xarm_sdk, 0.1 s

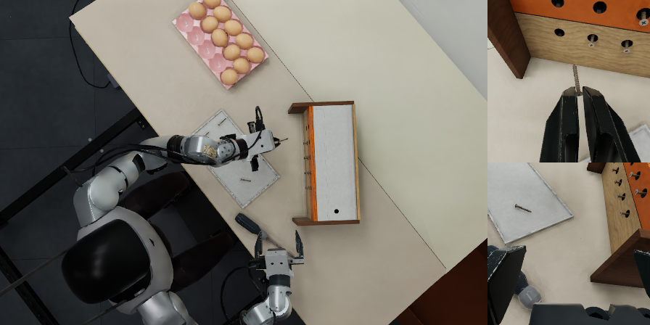R 282 -163 113, 50 71 -49, 85 -50 16, 82. L 407 29 89, 78 -29 -55, -35 -94 1, 5. Camera 288 -3 1221, 2 3 -100, 83 -56 0
right.set_servo_cartesian([281.7, -163.3, 112.6, 162.5, -58.9, 74.9])
right.set_gripper_position(850)
left.set_servo_cartesian([407.3, 28.9, 88.6, 179.2, -56.4, -19.7])
left.set_gripper_position(57)

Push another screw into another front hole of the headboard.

right.set_servo_cartesian([281.6, -163.2, 112.6, 162.5, -58.9, 74.9])
left.set_servo_cartesian([419.2, 22.7, 96.5, 179.2, -57.5, -23.6])
left.set_gripper_position(0)
